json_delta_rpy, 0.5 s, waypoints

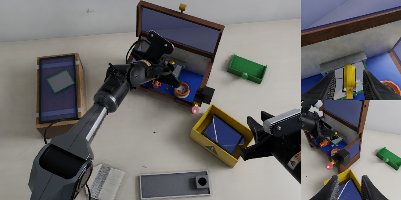R 262 -235 273, 85 22 -48, 24 -97 0, 27. L 521 -83 126, 51 -57 -65, -75 -66 -1, 34. Camera 4 33 950, 44 -6 -89, -13 -99 0

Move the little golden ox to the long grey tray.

{"left": {"position": {"x": 6.0, "y": -8.2, "z": -17.7}, "rotation": {"roll": -0.2, "pitch": -0.4, "yaw": -0.3}, "grip": 0.33}}
